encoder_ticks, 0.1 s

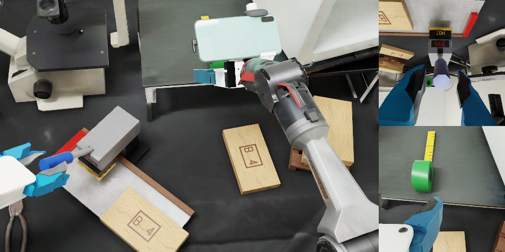R joints 14 103 -100 -6 47 146, 541 -182 212, 70 4 -71, 6 -100 0, 81. L joints 17 75 -67 -42 65 27, 376 166 205, 54 -52 -67, 70 72 0, 40. Camera 3 5 918, 50 -12 -85, -15 -99 6
2207,3224,911,1984,2583,3710,81,2247,2900,1281,1574,2786,2351,40

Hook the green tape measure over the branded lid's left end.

2196,3251,867,1971,2590,3727,80,2247,2900,1281,1574,2786,2351,42
